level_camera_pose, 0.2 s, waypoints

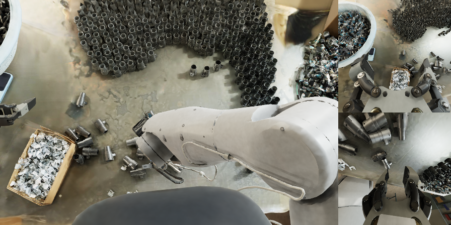R 29 859 155, 15 99 6, 72 -15 68, 40. L -376 653 255, 16 57 81, 98 -1 -18, 121. Camera 935, 0 95 31, 100 0 0
R507715289515599506572485568040 L406663314516557581598499482121

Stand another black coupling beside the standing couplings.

R506716288519598500568487572040
